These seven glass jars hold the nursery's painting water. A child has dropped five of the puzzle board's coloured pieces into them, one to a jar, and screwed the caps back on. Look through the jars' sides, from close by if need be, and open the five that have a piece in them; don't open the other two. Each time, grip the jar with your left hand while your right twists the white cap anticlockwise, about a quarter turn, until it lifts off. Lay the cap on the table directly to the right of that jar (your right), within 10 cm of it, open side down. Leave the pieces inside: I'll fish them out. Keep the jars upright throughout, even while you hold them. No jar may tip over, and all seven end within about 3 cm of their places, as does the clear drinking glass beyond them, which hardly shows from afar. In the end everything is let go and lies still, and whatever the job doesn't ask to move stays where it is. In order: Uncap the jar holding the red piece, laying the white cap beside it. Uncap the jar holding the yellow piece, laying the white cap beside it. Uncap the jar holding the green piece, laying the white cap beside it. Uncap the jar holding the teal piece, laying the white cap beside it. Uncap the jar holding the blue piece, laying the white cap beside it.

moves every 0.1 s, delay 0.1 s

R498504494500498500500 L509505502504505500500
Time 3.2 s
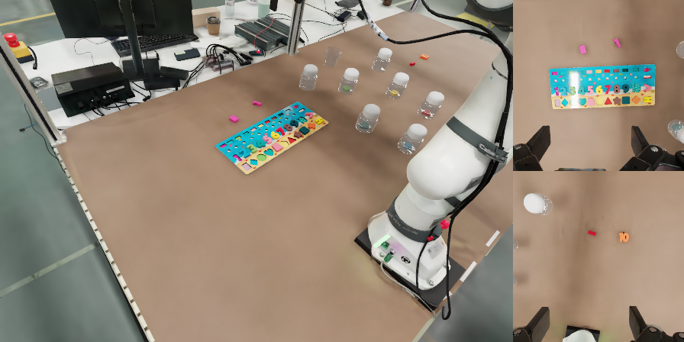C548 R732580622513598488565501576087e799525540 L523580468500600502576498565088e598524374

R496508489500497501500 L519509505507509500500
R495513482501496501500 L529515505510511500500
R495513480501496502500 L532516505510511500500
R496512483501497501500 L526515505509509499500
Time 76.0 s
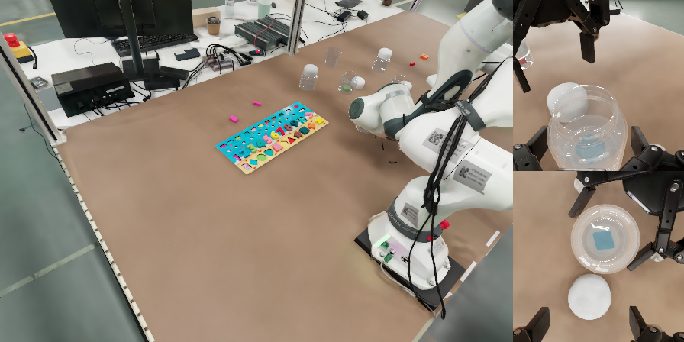C548 R674677473499600500419499558087e760542521 L662684460584551518521499402088e641543404

R502468500 L491483498
R505462502 L485471496
R507461502 L482464495
R508458506 L480450495
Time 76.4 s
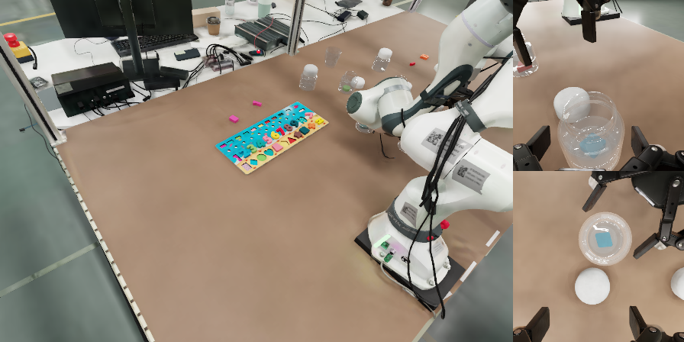C548 R675664473499600500419499558087e766537521 L658677459584551518521499402088e637538398

R510460505 L482445494
R509473504 L488453494
R507481504 L491462495
R505492502 L496482496
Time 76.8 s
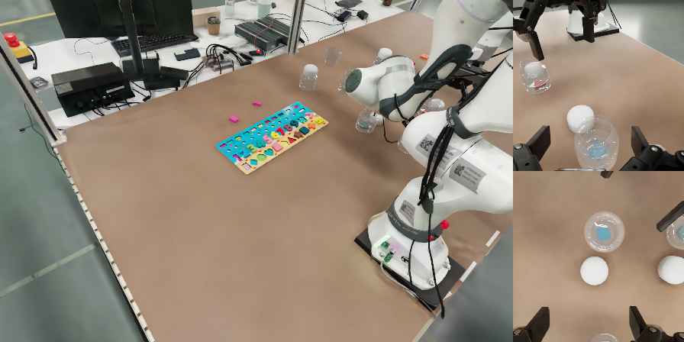C548 R677649476499600500419499558087e776531520 L651657458584550519522500402088e617525381

R503498500 L500494498
R501501499 L502503498
L502501500
L500498501
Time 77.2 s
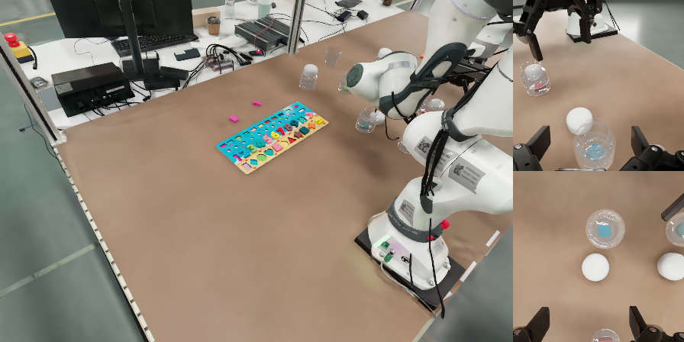C548 R678648477499600500419499558087e778530520 L650655457584551518521499402088e609523376

R500501498 L499498499
R500501498 L500498499
L500498499
L500498499
L500498499
L500498499
hold
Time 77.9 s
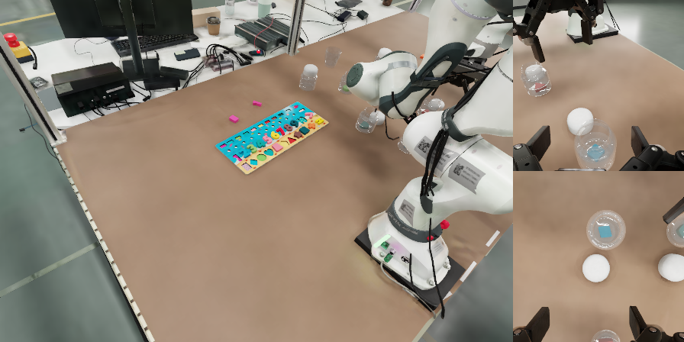C548 R678648476500600500419500558087e777530520 L650654457584551518521499402088e609523376

hold
hold
hold
hold
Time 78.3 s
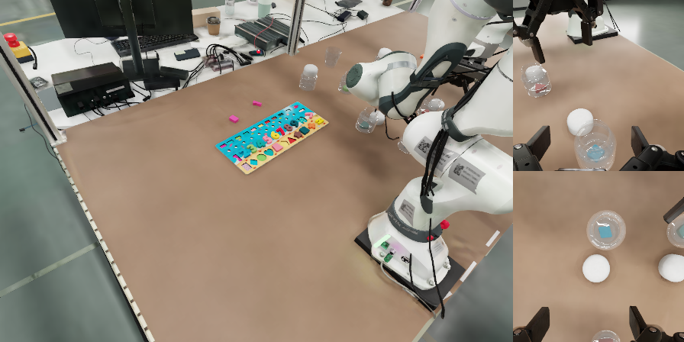C548 R678648476500600500419500558087e777530520 L650654457585550518521499402088e609523376

hold
hold
hold
hold
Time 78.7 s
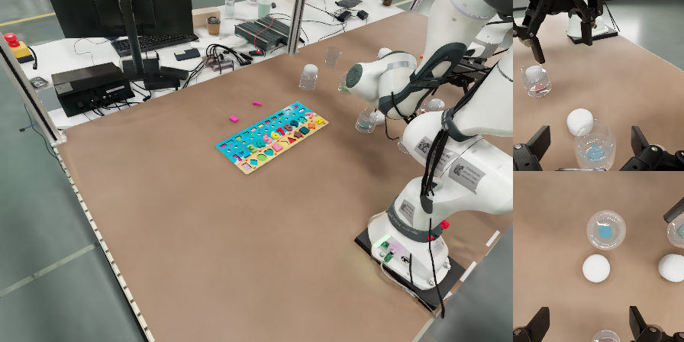C548 R678648476500600500419500558087e777530520 L650654457585550518521499402088e609523376

hold
hold
hold
hold
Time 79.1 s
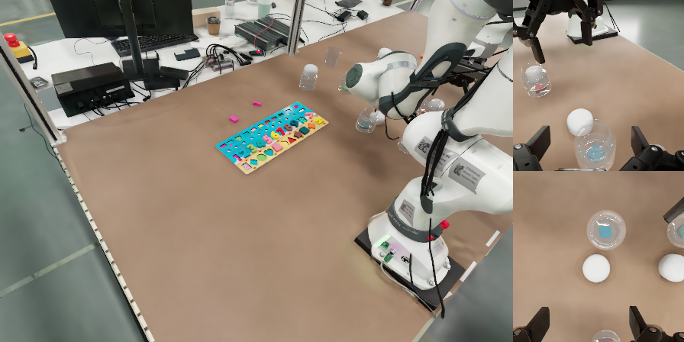C548 R678648476500600500419500558087e777530520 L650654457585550518521499402088e609523376

done
